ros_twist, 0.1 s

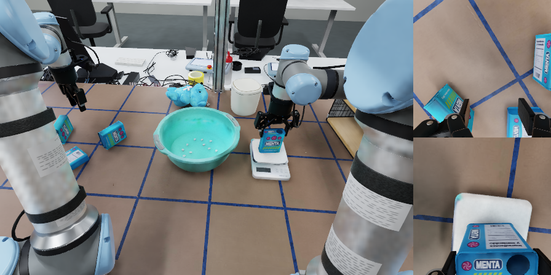R 547 -222 108, 0 0 -100, 14 -99 0, 88. L 600 528 154, 0 0 -100, -54 -84 0, 61. Camera -111 -18 674, 74 5 -67, 7 -100 1

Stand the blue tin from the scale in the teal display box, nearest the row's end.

right_twist: {linear: {x: 0.001, y: 0.001, z: 0.010}, angular: {x: 0.00, y: 0.00, z: 0.00}}
right_gripper: {position: 0.048}
left_twist: {linear: {x: 0.000, y: 0.000, z: 0.000}, angular: {x: 0.00, y: 0.00, z: 0.00}}
left_gripper: {position: 0.061}
